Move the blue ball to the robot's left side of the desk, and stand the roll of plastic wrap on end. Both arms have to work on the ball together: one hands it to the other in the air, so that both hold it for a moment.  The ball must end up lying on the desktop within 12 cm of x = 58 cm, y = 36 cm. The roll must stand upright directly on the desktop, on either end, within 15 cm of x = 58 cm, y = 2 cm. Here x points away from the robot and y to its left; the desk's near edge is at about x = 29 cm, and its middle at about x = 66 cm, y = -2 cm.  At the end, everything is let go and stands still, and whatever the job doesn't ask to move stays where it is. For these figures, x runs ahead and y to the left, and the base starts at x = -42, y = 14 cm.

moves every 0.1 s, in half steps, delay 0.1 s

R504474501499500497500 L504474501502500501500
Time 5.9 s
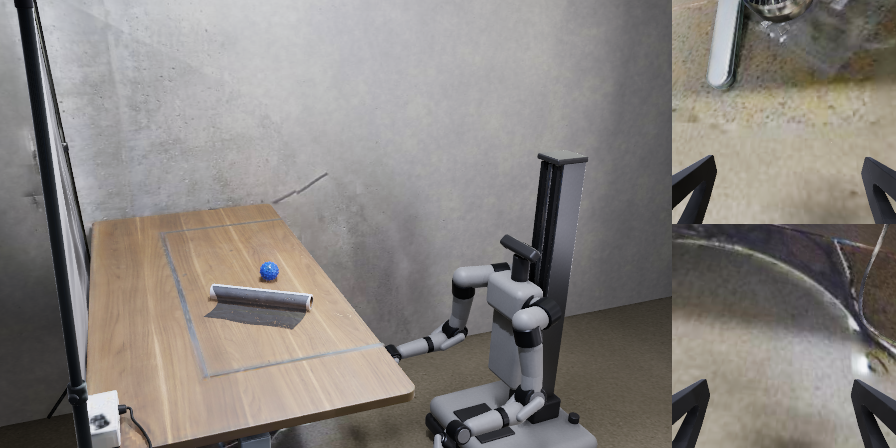C521 R509881762427567483460480590089e621827798 L562883631440568459464523590089e664826686

R510452508500500496500 L506446502506498502500
R512412509495500496500 L507406503507496503500
R517396517496500494500 L516390504510496502500
R519388516497498492500 L513378505509496504500
R521390513495498491500 L517384505510496502500
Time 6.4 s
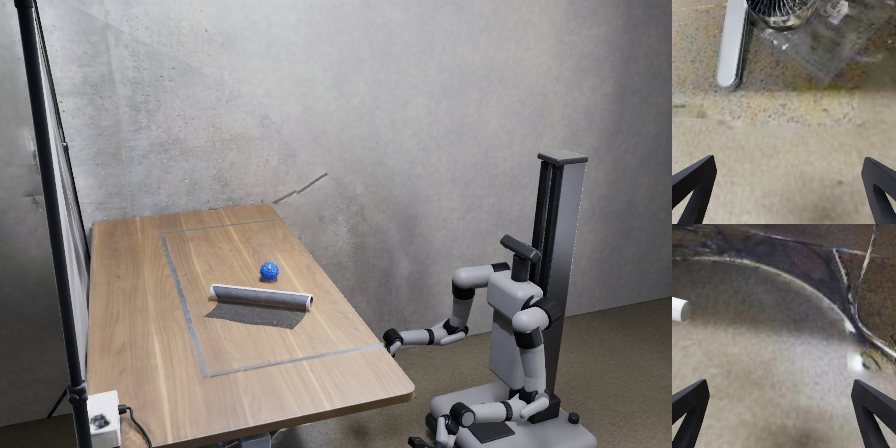C521 R513860762431569479459487590089e621826801 L565861632440570461460516590089e667826684

R515388512496498494500 L513388510511498500500
R510382508497498497500 L508378507509498504500
R507378505497496497500 L500370506509500506500
R506376507496496499500 L498368506507500505500
R502374507496496499500 L494370509507500505500
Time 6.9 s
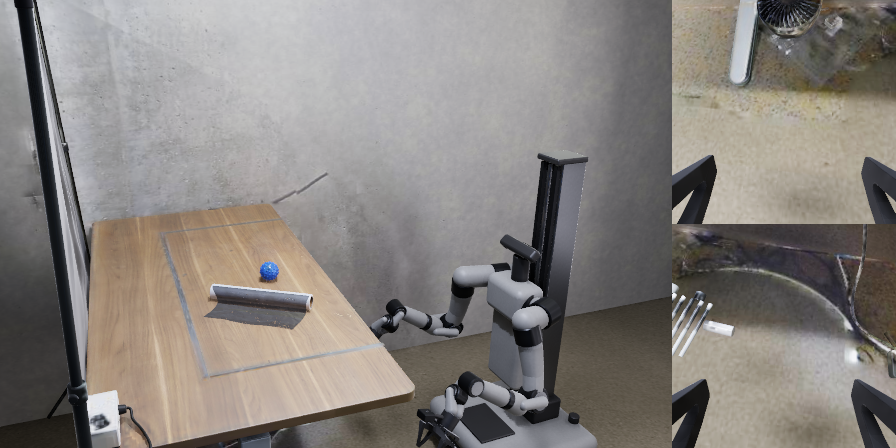C521 R517833764436572474456494590089e615821804 L570834633443575465457510590089e663823681

R500376504496494499500 L491372505504502510500
R494420510 L499412497499498502500e491440475
R494418515 L503414486497500503500
R501452513 L499440502502498494500
R500420511503498499500 L500418500500502504500
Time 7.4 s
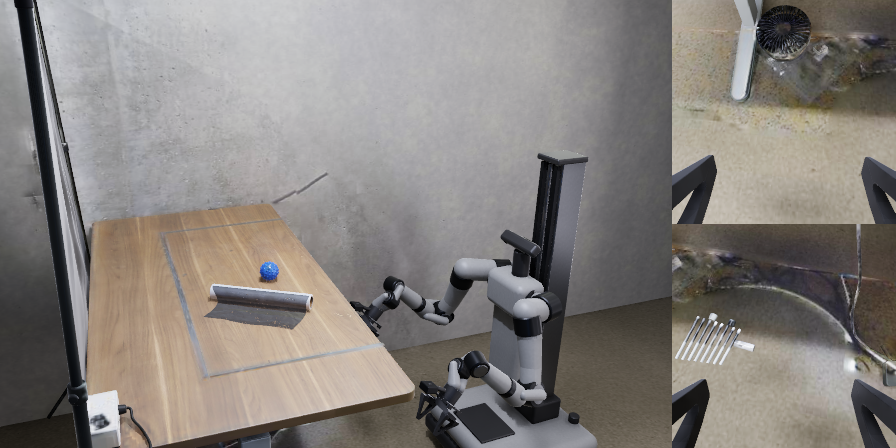C521 R518812762438572468452497588089e608809808 L569813634439572467458505590089e659812676

R495438513 L499436502502500501500
R492464514 L502458501503496493500
R494440515502500501500 L501434498498500499500
R501456513 L499446502501500498500
R496464509e513446505 L499464502502496494500
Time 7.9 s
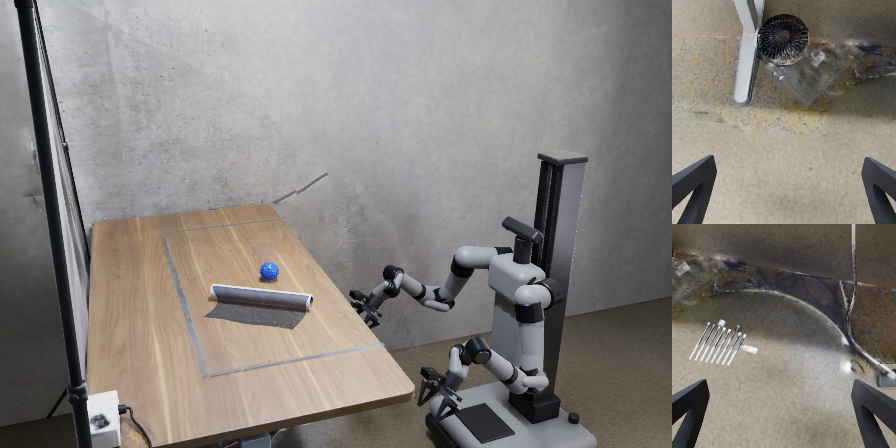C521 R518801763439572468451497587089e609796810 L569801634438572468458504591089e659800676

R498438506500498500500e502438501 L498436499500500500500
R505452504 L500444506503498497500
R497412501499496502500 L498418499500502504500
R496434505 L499436497500500500500
R495458507 L500458500502496494500
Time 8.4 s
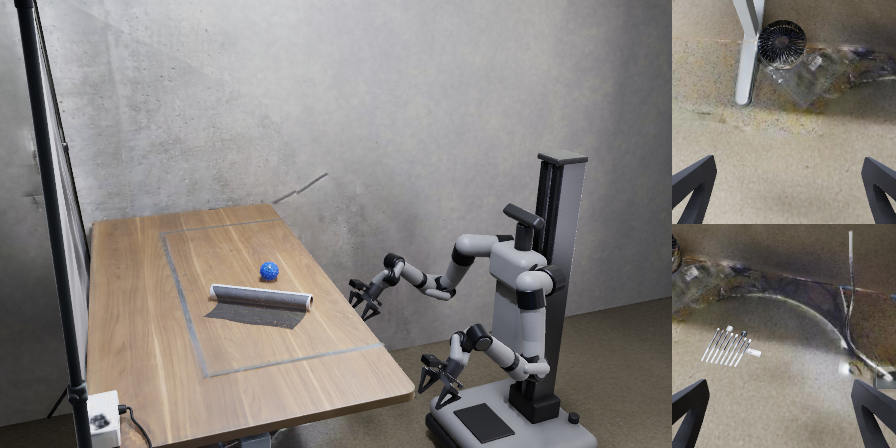C521 R518789763440572466449498586089e609784812 L569790634439573469457502590089e659788676

R498436506501498503500 L501436498498498499500
R504452506 L499440504501498496500
R498420506500496500500 L497420501499502502500
R498436506 L500436500501500498500
R497462507 L501458503502496494500
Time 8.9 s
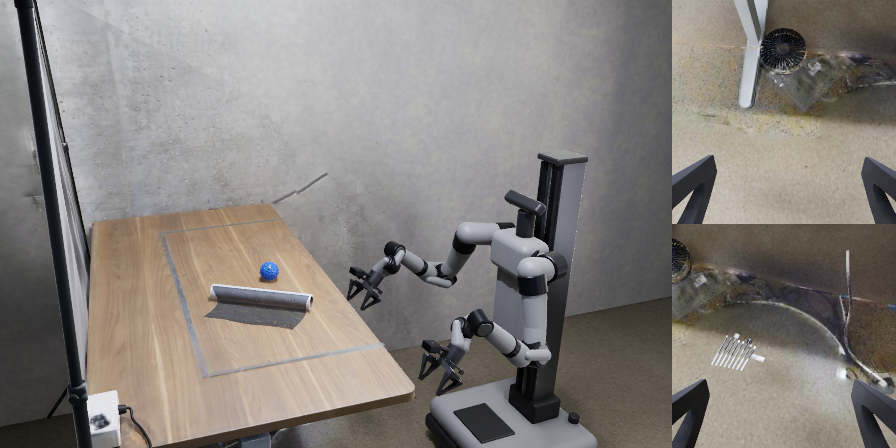C521 R518777763440571463447499585089e610771814 L569778634439573469457502590089e659776677

R498436506502498501500 L498434499500500500500
R502452505 L499442504503498497500
R495418507502496501500 L498418499499502502500
R495436507 L501436498502496494500
R497414507500498500500 L499416497499500504500
